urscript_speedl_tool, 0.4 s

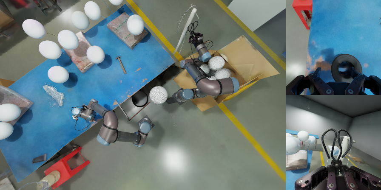R 445 1002 735, -27 20 94, 92 -24 31, 17. L -763 1367 -66, -23 96 -15, -54 0 84, 88. Camera 1486, -4 99 13, 100 4 0

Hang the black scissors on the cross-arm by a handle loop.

speedl(in_tool([-0.010, 0.020, 0.000, 0.01, 0.02, -0.02]), a=5) # right
rq_move(254) # right
speedl(in_tool([0.000, 0.000, 0.000, 0.00, 0.00, 0.00]), a=5) # left
rq_move(1) # left
